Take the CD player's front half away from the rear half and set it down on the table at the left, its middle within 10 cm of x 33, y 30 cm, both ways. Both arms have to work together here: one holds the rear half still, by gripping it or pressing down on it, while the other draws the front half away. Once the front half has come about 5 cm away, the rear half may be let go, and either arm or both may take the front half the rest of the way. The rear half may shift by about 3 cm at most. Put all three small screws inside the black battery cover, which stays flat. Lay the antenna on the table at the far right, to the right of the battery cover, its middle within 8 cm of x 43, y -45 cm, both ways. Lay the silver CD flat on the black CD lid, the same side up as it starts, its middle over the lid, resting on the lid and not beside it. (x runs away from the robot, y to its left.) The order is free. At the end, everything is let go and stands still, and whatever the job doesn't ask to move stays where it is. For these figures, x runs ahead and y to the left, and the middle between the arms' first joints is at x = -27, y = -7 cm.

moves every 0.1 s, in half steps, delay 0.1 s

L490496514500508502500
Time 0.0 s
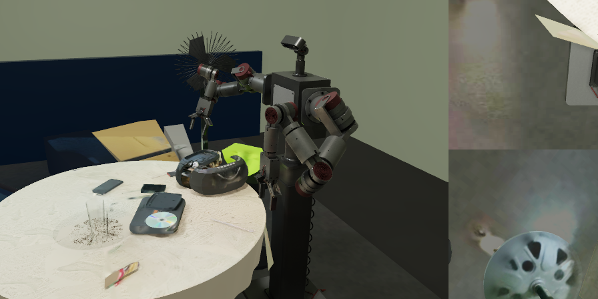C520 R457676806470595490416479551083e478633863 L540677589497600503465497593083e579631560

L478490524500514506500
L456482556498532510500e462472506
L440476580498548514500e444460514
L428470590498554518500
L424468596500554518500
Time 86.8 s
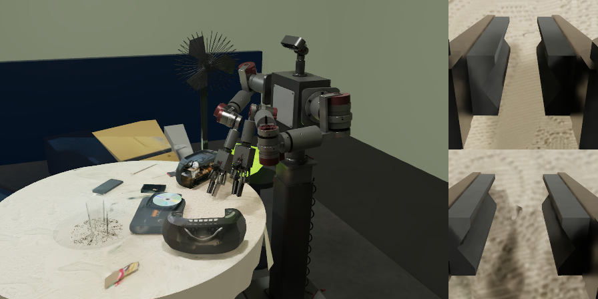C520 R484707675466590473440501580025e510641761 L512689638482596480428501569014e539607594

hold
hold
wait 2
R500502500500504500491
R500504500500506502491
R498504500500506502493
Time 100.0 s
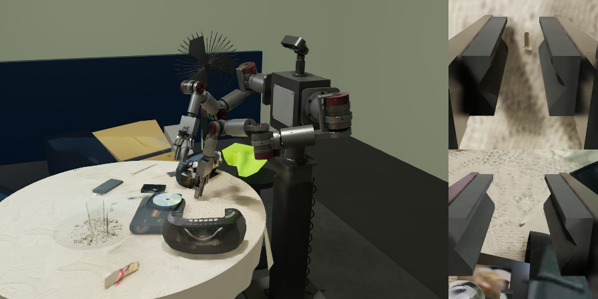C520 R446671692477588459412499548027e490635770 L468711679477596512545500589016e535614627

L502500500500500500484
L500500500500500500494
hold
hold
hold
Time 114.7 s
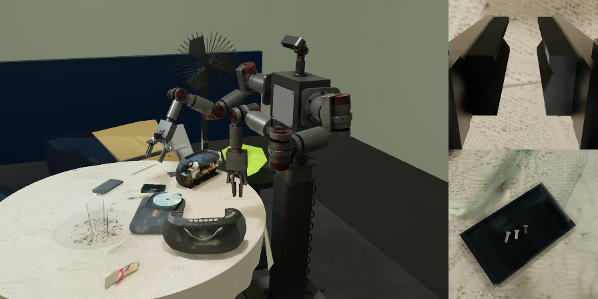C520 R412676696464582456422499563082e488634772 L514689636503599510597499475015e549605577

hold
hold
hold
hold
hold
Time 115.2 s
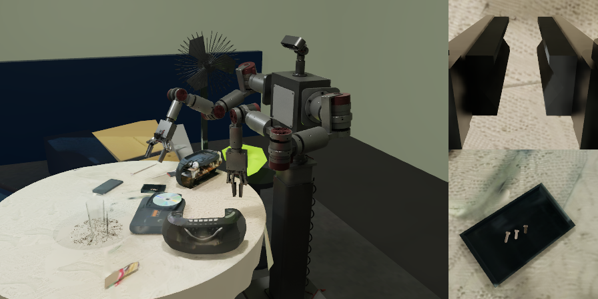C520 R412676696463582456422499563082e488634772 L514689636503599510597499475015e549605577

hold
hold
hold
hold
hold
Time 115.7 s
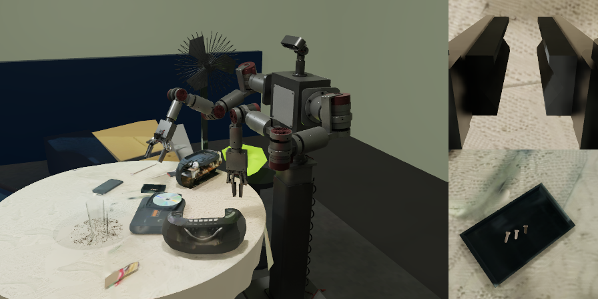C520 R412676696463582456422499563082e488634772 L514689636503599510597499475015e549605577

done
